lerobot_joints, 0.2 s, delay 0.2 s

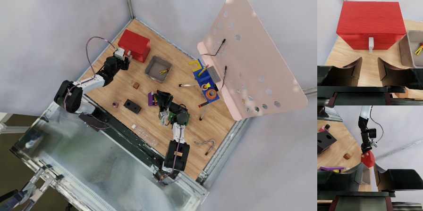R joints 24 109 54 82 -77 -35, 328 10 228, -20 97 10, 49 2 87, 34. L joints 4 88 39 25 -6 -3, 422 354 98, 89 17 -41, 20 -98 1, 50. Camera 170 -107 1087, 13 8 -99, 60 -80 1
{"right_j1.pos": 23.5, "right_j2.pos": 108.9, "right_j3.pos": 53.9, "right_j4.pos": 81.7, "right_j5.pos": -77.5, "right_j6.pos": -35.2, "right_grip.pos": 37, "left_j1.pos": 4.1, "left_j2.pos": 88.3, "left_j3.pos": 38.9, "left_j4.pos": 25.3, "left_j5.pos": -6.1, "left_j6.pos": -3.5, "left_grip.pos": 55}

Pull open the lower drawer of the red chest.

{"right_j1.pos": 23.5, "right_j2.pos": 108.9, "right_j3.pos": 53.9, "right_j4.pos": 81.7, "right_j5.pos": -77.5, "right_j6.pos": -35.2, "right_grip.pos": 37, "left_j1.pos": 2.8, "left_j2.pos": 92.5, "left_j3.pos": 30.5, "left_j4.pos": 42.1, "left_j5.pos": -8.1, "left_j6.pos": -3.4, "left_grip.pos": 55}
